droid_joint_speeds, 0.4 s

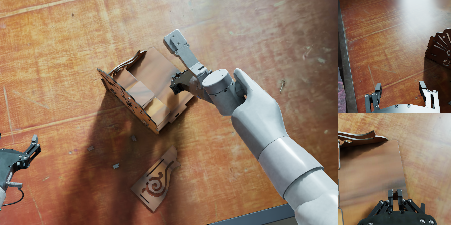R joints 22 0 -27 -47 3 31 9, 519 -46 41, 50 28 -82, 49 -87 1, 8. L joints 32 18 -20 -112 -7 25 -30, 371 326 234, 81 -19 -56, -26 -96 -4, 70. Camera 143 44 1075, 26 -5 -96, -17 -98 0

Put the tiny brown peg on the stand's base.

[0.05, -0.05, 0.01, 0.20, 0.01, -0.16, -0.02, 0.99, 0.00, 0.00, 0.00, 0.00, 0.00, 0.00, 0.00, 0.00]
